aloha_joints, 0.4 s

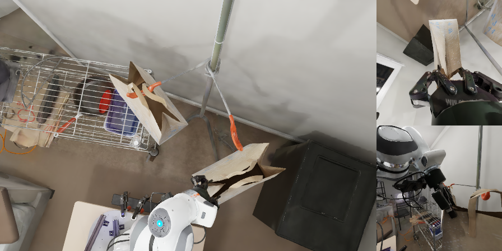R joints 23 -53 -37 -137 -55 106 56, 361 -286 399, 28 -43 -86, 80 60 -4, 57. Camera 417 -183 1469, 14 3 -99, 21 -98 0
[0.402, -0.933, -0.650, -2.390, -0.967, 1.858, 0.970, 0.65]

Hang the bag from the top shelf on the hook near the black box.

[0.434, -0.927, -0.712, -2.378, -0.992, 1.917, 0.916, 0.19]
